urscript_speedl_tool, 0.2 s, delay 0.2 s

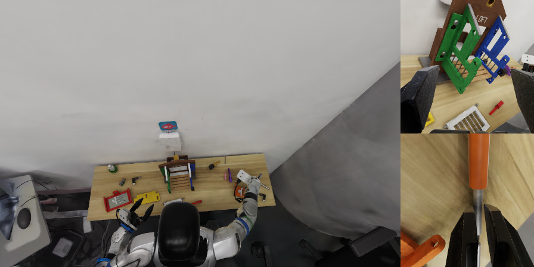R 320 1188 281, 24 88 41, 50 -47 73, 7. L -222 1009 128, 53 13 84, 81 -38 -45, 63. Camera 1205, 2 90 43, 100 -2 0

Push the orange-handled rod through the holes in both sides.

speedl(in_tool([-0.002, 0.009, -0.067, 0.01, 0.00, -0.01]), a=5) # right
rq_move(255) # right
speedl(in_tool([0.000, 0.000, 0.000, 0.00, 0.00, 0.00]), a=5) # left
rq_move(52) # left
